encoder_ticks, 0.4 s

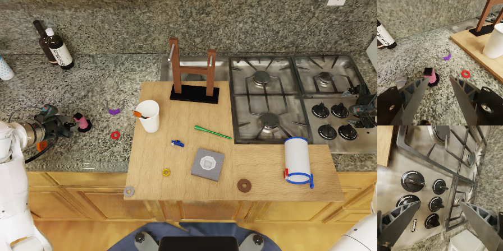R joints 15 -38 -30 -25 24 -47 57, 602 -530 110, 54 19 -82, 79 21 57, 85. L joints 65 -37 -105 -82 7 49 -78, 538 449 106, 69 -29 -66, -44 -90 -6, 42. Camera -3 -2 877, 57 4 -82, 3 -100 -3
2216,1617,1707,1767,2320,1518,2696,85,2789,1625,851,1120,2131,2605,1165,42

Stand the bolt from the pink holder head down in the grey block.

2216,1617,1707,1767,2320,1518,2696,85,2526,1692,1120,1319,2154,2562,1084,42
